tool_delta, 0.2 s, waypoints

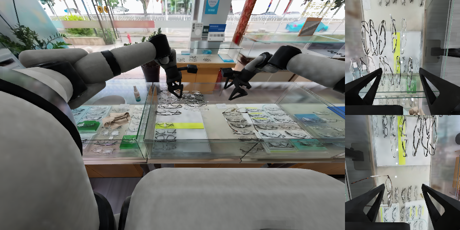R 297 330 492, -34 93 11, 3 -10 99, 89. L 34 314 481, 34 94 0, 0 0 -100, 89. Base. Camera 439, 0 71 70, 100 0 0

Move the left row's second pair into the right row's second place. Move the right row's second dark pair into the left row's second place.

R501500500499500501501 L498501495500500500501 B500500500
